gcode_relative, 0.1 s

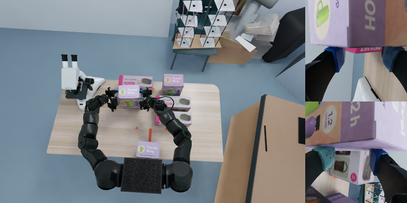R 454 44 194, 60 62 -50, 63 3 78, 50. L 451 189 200, 69 -47 -55, -63 -3 -77, 51. Camera 53 -35 1230, 33 0 -94, 2 -100 0

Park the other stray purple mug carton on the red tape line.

T1 G91 G1 X-22.2 Y-7.0 Z1.2 A1.6 B-0.2 C1.4 S49.6
T2 G91 G1 X-22.2 Y-6.6 Z1.3 A-1.5 B0.0 C-2.1 S50.4
